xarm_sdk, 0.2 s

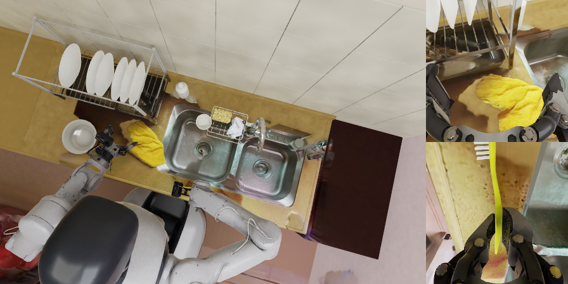R 236 -151 13, -2 9 -100, 98 19 0, 8. L 349 239 182, 94 -16 -31, -17 -99 0, 121. Camera 337 -190 1379, 10 5 -99, 38 -92 0
right.set_servo_cartesian([236.1, -151.2, 12.7, 179.9, -5.0, 101.1])
right.set_gripper_position(56)
left.set_servo_cartesian([349.4, 239.1, 182.0, 179.6, -72.2, -9.4])
left.set_gripper_position(850)

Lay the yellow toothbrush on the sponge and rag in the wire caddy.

right.set_servo_cartesian([236.5, -151.5, 26.2, 180.0, -4.9, 100.6])
right.set_gripper_position(0)
